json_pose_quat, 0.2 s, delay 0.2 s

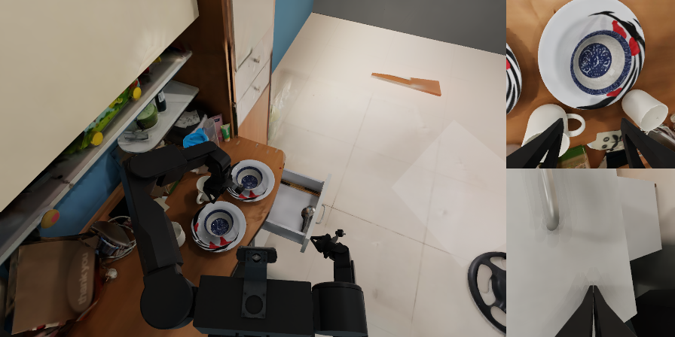R 403 -243 -130, 58 64 -50, -34 -38 -86, 0. L 428 172 171, -27 12 -96, -87 40 29, 59. Camera -141 -5 1199, 57 4 -82, 7 -100 0
{"right": {"position": [0.403, -0.243, -0.130], "rotation": [0.465, -0.810, 0.311, -0.178], "gripper": 0.000}, "left": {"position": [0.428, 0.172, 0.171], "rotation": [0.081, 0.534, -0.833, -0.122], "gripper": 0.059}}

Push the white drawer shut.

{"right": {"position": [0.424, -0.180, -0.123], "rotation": [0.485, -0.805, 0.291, -0.179], "gripper": 0.001}, "left": {"rotation": [0.081, 0.534, -0.833, -0.123], "gripper": 0.060}}
